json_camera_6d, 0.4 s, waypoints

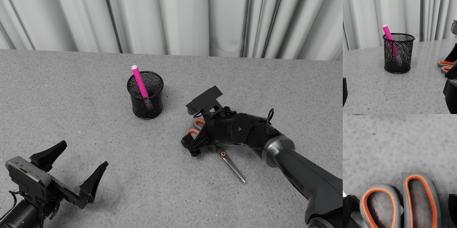R 75 46 767, -37 11 92, 77 -52 37, 100. L -191 93 622, 51 -67 54, 86 42 -29, 99. Camera 669, 0 -57 -82
{"right": {"position": [0.075, 0.046, 0.767], "rotation": [-0.525, -0.844, -0.106, 0.766, -0.523, 0.373], "gripper": 0.100}, "left": {"position": [-0.191, 0.093, 0.622], "rotation": [0.034, -0.614, -0.789, 0.861, 0.419, -0.289], "gripper": 0.099}}

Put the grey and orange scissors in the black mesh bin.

{"right": {"position": [0.075, 0.045, 0.766], "rotation": [-0.525, -0.844, -0.106, 0.766, -0.523, 0.373], "gripper": 0.060}, "left": {"position": [-0.191, 0.093, 0.622], "rotation": [0.036, -0.615, -0.788, 0.861, 0.419, -0.288], "gripper": 0.100}}
